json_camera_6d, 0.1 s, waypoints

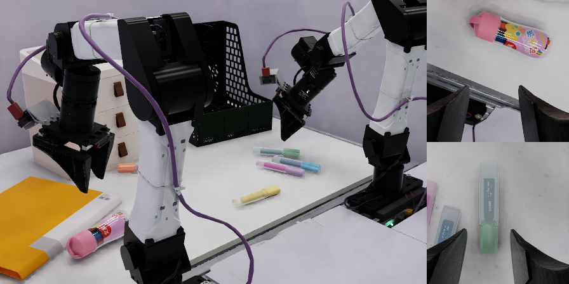R 179 -27 1452, -63 66 41, 21 -36 91, 45. L -218 64 995, -21 88 43, 31 -36 88, 53. Camera 580, 0 -93 -37
{"right": {"position": [0.179, -0.027, 1.452], "rotation": [-0.746, -0.659, -0.092, 0.207, -0.361, 0.909], "gripper": 0.045}, "left": {"position": [-0.218, 0.064, 0.995], "rotation": [-0.925, -0.323, 0.201, 0.315, -0.355, 0.880], "gripper": 0.053}}

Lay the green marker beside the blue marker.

{"right": {"position": [0.159, 0.004, 1.470], "rotation": [-0.744, -0.663, -0.084, 0.226, -0.368, 0.902], "gripper": 0.046}, "left": {"position": [-0.217, 0.063, 0.994], "rotation": [-0.927, -0.317, 0.199, 0.313, -0.361, 0.878], "gripper": 0.052}}
